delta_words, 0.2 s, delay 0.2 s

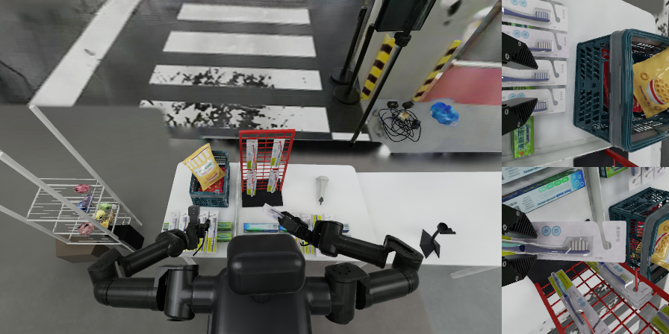R 168 1217 491, -39 65 65, 52 -43 74, 21. L -242 1289 489, 4 79 62, 100 -3 -2, 37. Camera 1429, 1 84 54, 100 -1 0

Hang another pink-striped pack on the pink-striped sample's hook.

R left 10 up 1 away 22 tipnear 1 cw 31 tipleft 20 close 6 L left 124 down 9 near 27 tipnear 20 ccw 1 tipleft 2 open 1
